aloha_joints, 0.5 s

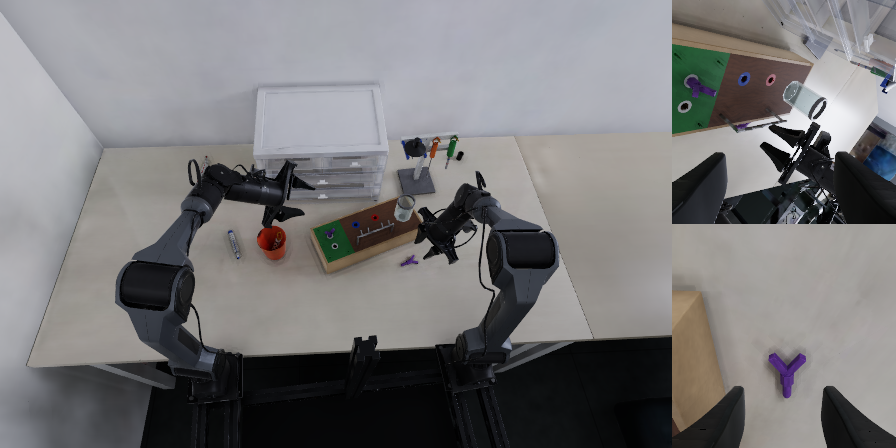R joints -9 103 -57 22 56 53, 287 -240 63, -8 30 -95, -94 -34 -3, 42. L joints -14 95 -68 -58 58 -22, 346 75 232, 20 -76 -61, 57 -42 71, 60. Camera -159 30 990, 50 -3 -87, -5 -100 1
[-0.240, 1.661, -1.195, -1.015, 1.007, -0.384, 0.61, -0.163, 1.797, -0.989, 0.387, 0.979, 0.931, 0.43]

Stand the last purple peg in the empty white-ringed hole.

[-0.240, 1.661, -1.195, -1.015, 1.007, -0.384, 0.61, -0.155, 1.828, -0.976, 0.403, 0.950, 0.911, 0.43]
